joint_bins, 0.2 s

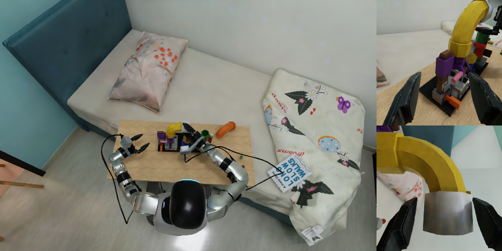R joints -71 -56 67 -6 -14 6 -2, 382 18 316, 67 74 4, -3 -3 100, 71. L joints -20 23 38 17 -15 10 -81, 328 221 262, 68 -74 0, -74 -68 0, 60. Camera -105 -14 1226, 48 1 -87, 6 -100 2

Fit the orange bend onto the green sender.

133 114 125 115 131 125 128 230 128 128 128 128 128 128 128 194
